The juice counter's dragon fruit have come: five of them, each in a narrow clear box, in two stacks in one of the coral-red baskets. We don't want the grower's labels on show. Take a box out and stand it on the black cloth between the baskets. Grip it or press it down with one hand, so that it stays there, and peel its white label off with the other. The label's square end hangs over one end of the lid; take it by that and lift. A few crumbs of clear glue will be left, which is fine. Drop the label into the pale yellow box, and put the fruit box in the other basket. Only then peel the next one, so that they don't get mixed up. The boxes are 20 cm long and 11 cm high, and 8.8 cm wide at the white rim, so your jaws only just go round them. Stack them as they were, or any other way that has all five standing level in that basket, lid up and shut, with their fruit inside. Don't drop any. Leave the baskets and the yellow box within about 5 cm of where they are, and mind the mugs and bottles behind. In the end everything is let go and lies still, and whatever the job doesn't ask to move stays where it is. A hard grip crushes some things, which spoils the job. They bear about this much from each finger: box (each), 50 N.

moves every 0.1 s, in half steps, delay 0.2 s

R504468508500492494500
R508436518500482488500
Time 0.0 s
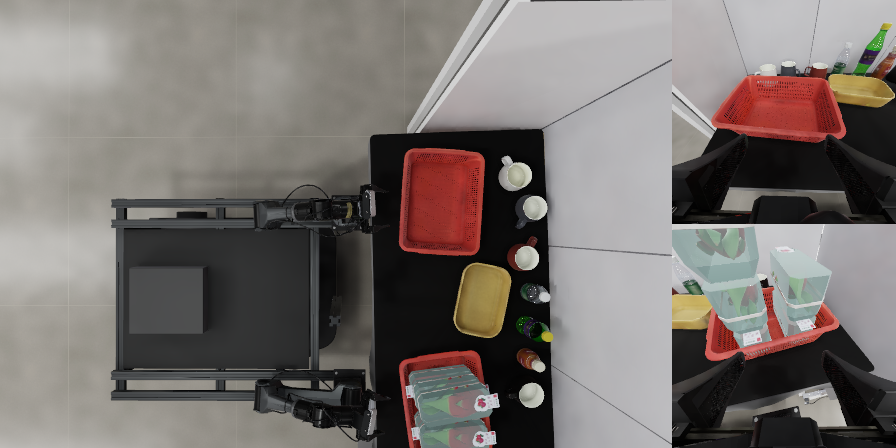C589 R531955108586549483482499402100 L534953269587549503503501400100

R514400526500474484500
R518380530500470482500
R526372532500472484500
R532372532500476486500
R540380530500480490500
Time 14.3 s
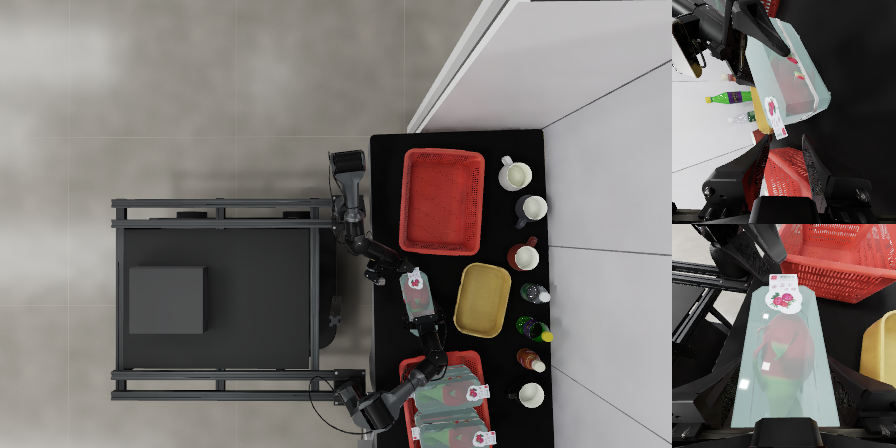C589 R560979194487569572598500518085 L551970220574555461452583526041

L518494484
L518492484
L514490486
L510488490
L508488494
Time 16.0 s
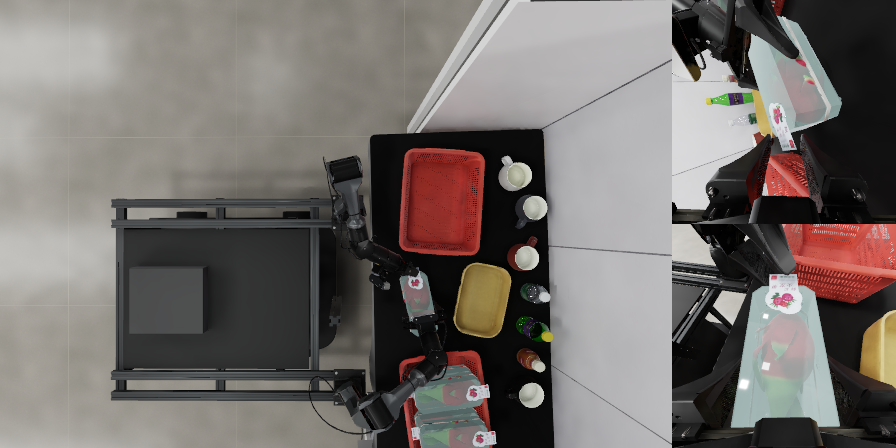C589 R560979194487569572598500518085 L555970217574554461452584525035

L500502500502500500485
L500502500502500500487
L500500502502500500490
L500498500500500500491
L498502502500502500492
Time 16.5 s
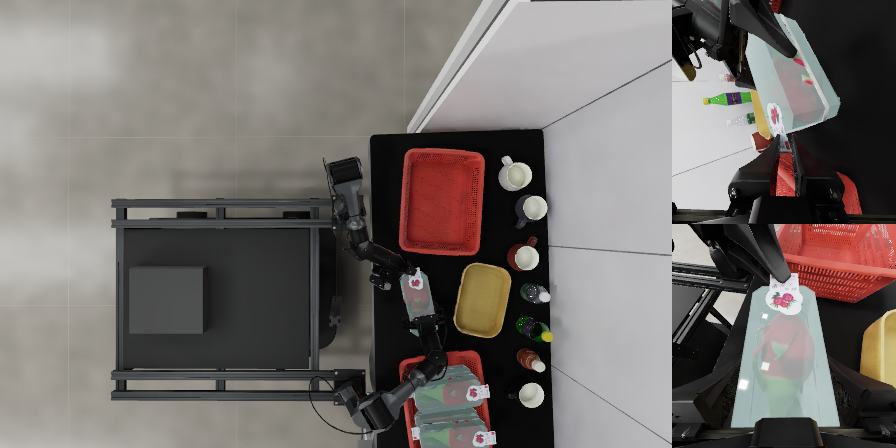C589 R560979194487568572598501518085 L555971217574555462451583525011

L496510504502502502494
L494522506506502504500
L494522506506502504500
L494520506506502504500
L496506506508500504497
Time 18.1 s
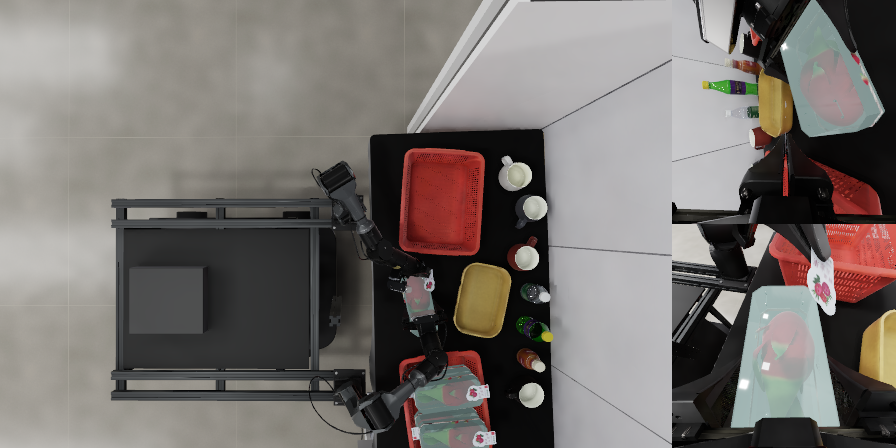C589 R560979194487569572598500518085 L567963215571560464438578510000

L582504508478460520500
L582504508478460520500
L582504502474460520500
L582502496472462520500
L582502488470464520500
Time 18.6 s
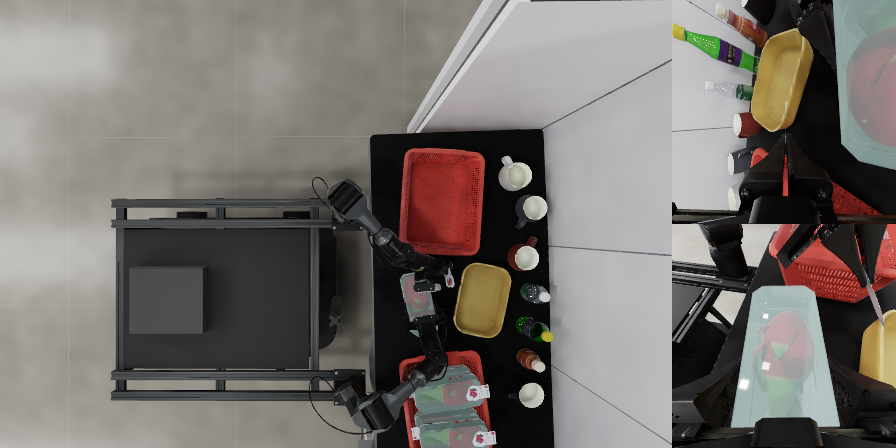C589 R560979194487569572598500518085 L583969218568568475427567485000

L582502482468464518500
L580504474466466516500
L580504468466468516500
L578504462464470516500
L574502456464472514500
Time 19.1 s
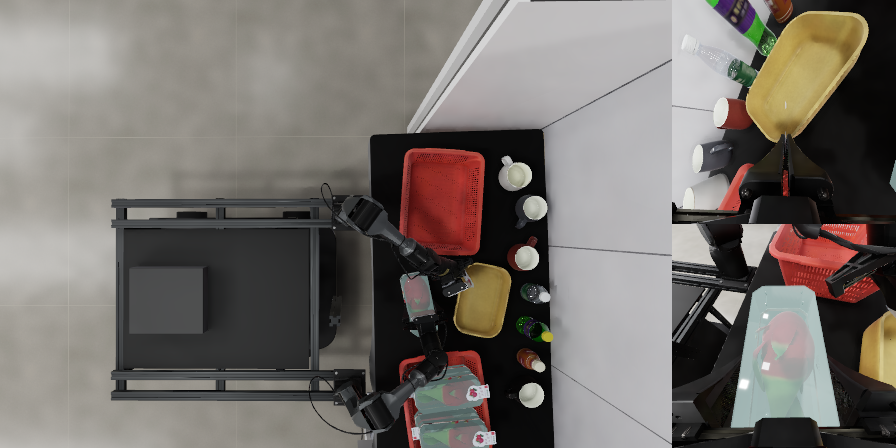C589 R560979194487569572598500518085 L598975215562576479425549456000

L552494468474480508500
L544490470476484504500
L542488470478486504500
L544486468478486504500
L538484474480488502500
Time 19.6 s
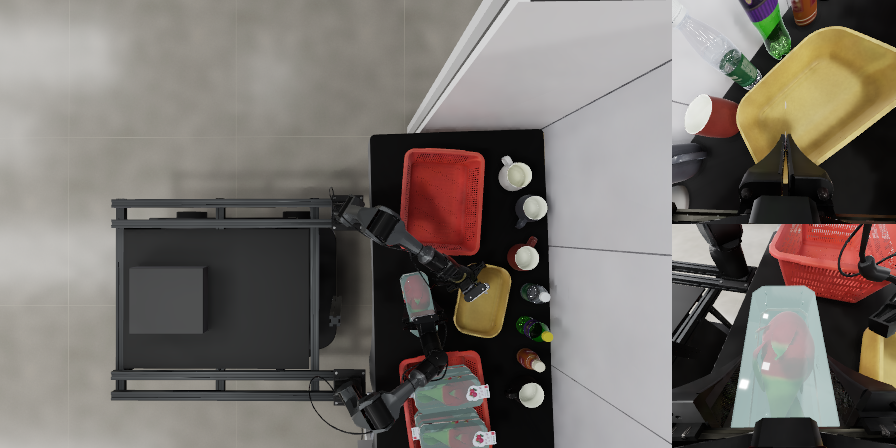C589 R560979194487569572598500518085 L610980207556579474429530437000

L530484478484492500500
L526482482486492498500
L524480482488494498500
L524476482488494496500
L524476482488494496500
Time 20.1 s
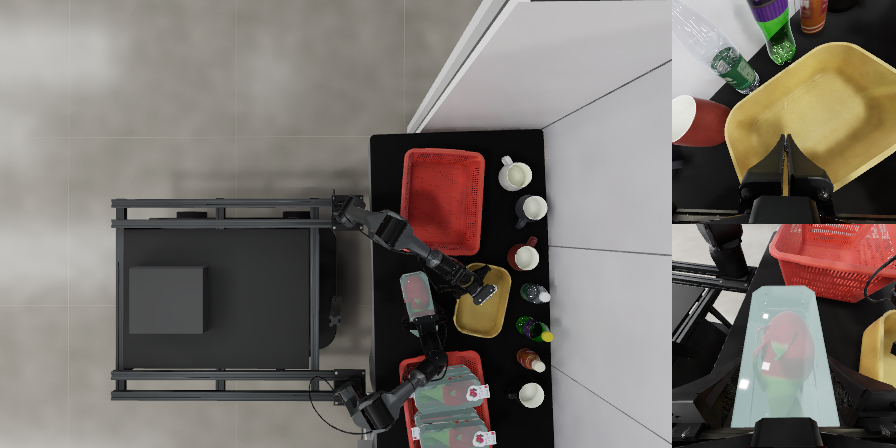C589 R560979194487569572598500518085 L613983203554579471431522431000

L524476484488494496500
L524476484488494498500
L520474488490496496500
L516472494492496494500
L514472498494498494500
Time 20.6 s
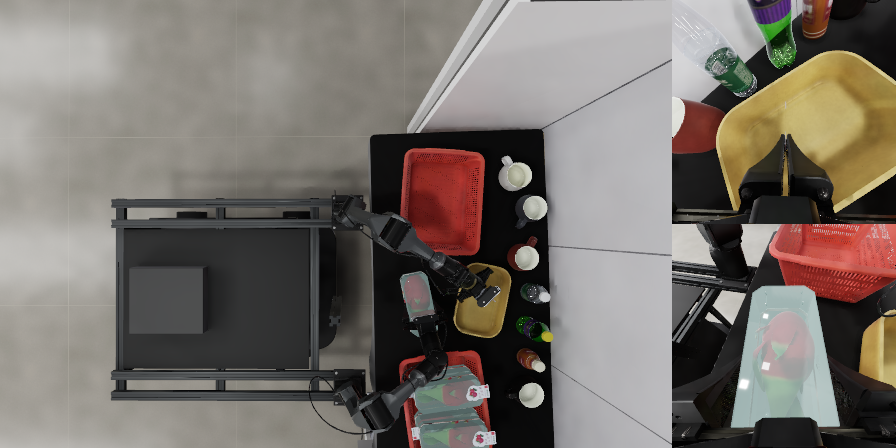C589 R560979194487569572598500518085 L616984200553579468432517428000

L514472498496498494500
L514472498496498494500
L514472498496498494500
L510476500498498494500
L506484500
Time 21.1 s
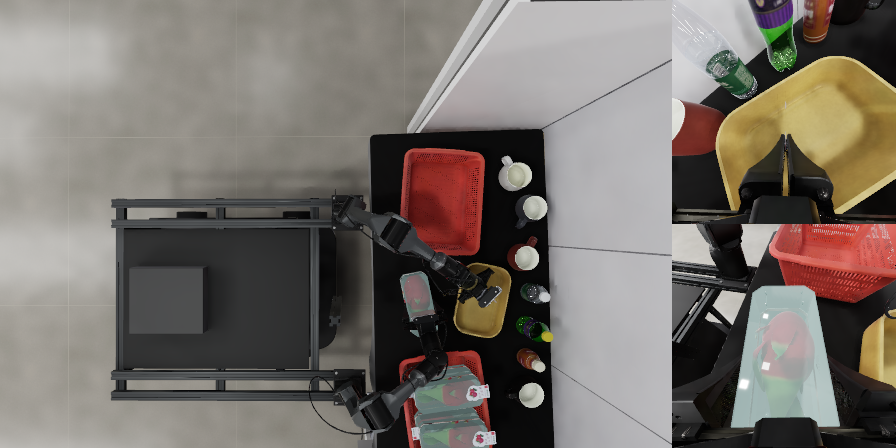C589 R560979194487569572598500518085 L617983200554578467433516428000

L504488500
L502488500
L500490500
L500494500
hold
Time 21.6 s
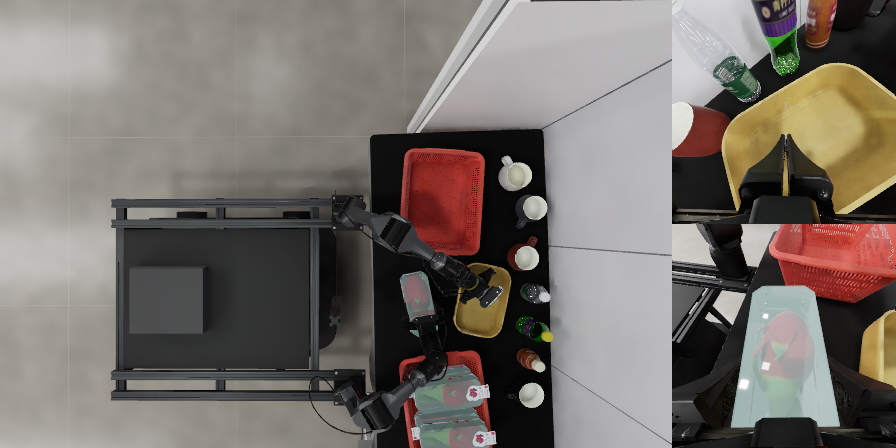C589 R560979194487569572598500518085 L618981200555577468434517427000

hold
hold
R500500500500500500516 L500500500500500500540
R500500500500500500516 L500500500500500500540
R502498500500498500510 L500500500500500500540
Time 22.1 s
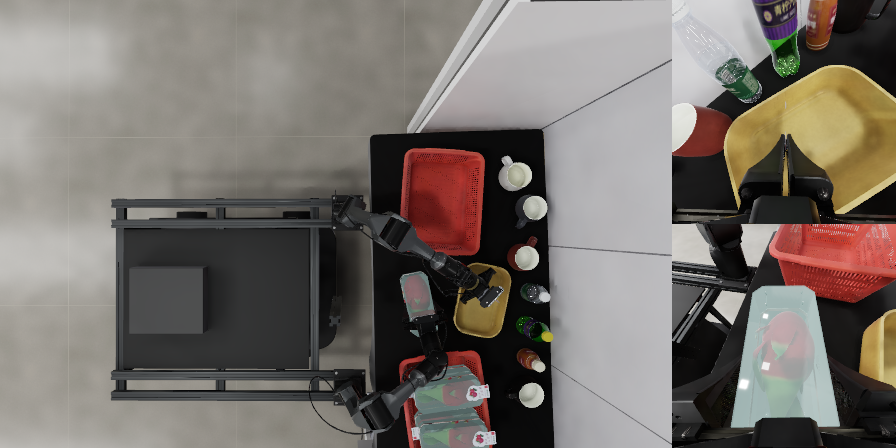C589 R560979194487569571598500518087 L618981200555577468434517427006

R506494500 L500500500500500500540
R506494500 L500500500500500500540
R508496500 L500500500500500500537
R508496500 L500500500500500500521
R508496500 L500500500500500500507
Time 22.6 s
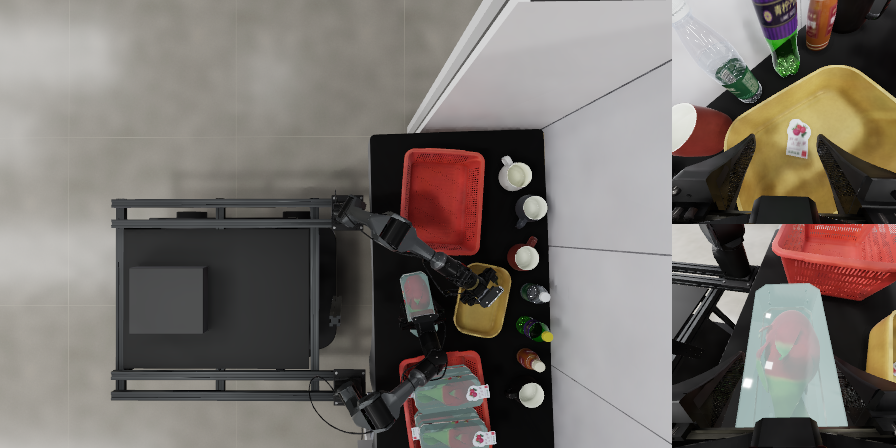C589 R558980193485569571598503519098 L618981200555577468434517427085

R506496500
R504496502
R504496500
R504468490 L504480510496494500500
R504440480504500502500 L510460520494490500500
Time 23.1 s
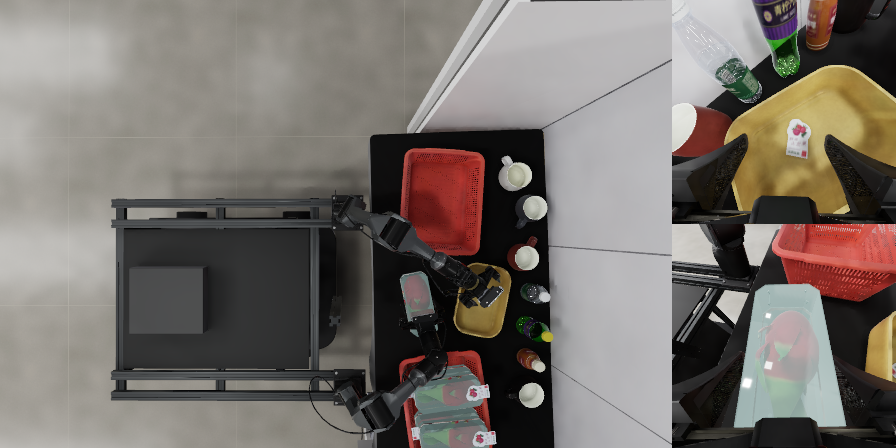C589 R559980194485569571598502519098 L618981200555577468434517427099

R506408472506510502500 L508442534492484502500
R508390470506522502500 L504434544492482504500
R506396462502534502500 L496432548490482506500
R506410456498544502500 L492430548488482504500
R504424448496550502500 L470446536486496506500
